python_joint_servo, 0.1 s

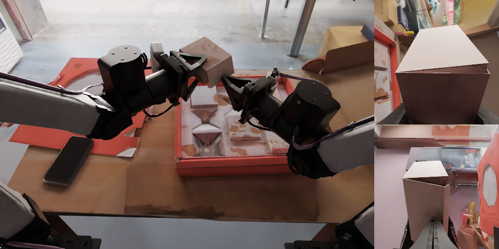R joints 33 80 18 70 -12 92, 302 -78 242, 71 69 14, 10 10 -99, 0. L joints -42 87 41 46 7 -79, 326 -17 260, 65 -76 -1, -14 -13 98, 43. Camera -152 -14 579, 69 4 -73, 3 -100 -3
right.servo_j([0.570, 1.397, 0.321, 1.218, -0.204, 1.604])
right.gripper.move(0.000)
left.servo_j([-0.740, 1.526, 0.718, 0.796, 0.121, -1.371])
left.gripper.move(0.043)

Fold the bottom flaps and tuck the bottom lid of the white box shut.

right.servo_j([0.582, 1.440, 0.360, 1.240, -0.183, 1.590])
left.gripper.move(0.037)
